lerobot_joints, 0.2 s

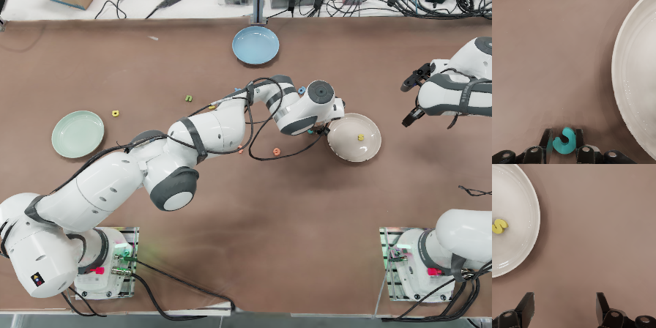R joints -16 -8 16 -151 3 144 -42, 425 -522 130, -1 0 -100, 64 -77 -1, 60. L joints -54 73 -12 -42 17 125 -27, 442 -201 18, 18 -14 -97, -63 -78 -1, 23. Camera -53 29 1036, 33 2 -94, 0 -100 -2
{"right_j1.pos": -15.5, "right_j2.pos": -8.2, "right_j3.pos": 16.0, "right_j4.pos": -150.8, "right_j5.pos": 3.5, "right_j6.pos": 143.7, "right_j7.pos": -41.8, "right_grip.pos": 70, "left_j1.pos": -54.3, "left_j2.pos": 73.2, "left_j3.pos": -11.9, "left_j4.pos": -41.6, "left_j5.pos": 17.3, "left_j6.pos": 124.8, "left_j7.pos": -26.6, "left_grip.pos": 27}

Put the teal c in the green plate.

{"right_j1.pos": -15.5, "right_j2.pos": -8.2, "right_j3.pos": 16.0, "right_j4.pos": -150.8, "right_j5.pos": 3.5, "right_j6.pos": 144.0, "right_j7.pos": -41.6, "right_grip.pos": 70, "left_j1.pos": -53.1, "left_j2.pos": 65.0, "left_j3.pos": -12.1, "left_j4.pos": -53.0, "left_j5.pos": 17.5, "left_j6.pos": 127.6, "left_j7.pos": -28.0, "left_grip.pos": 0}
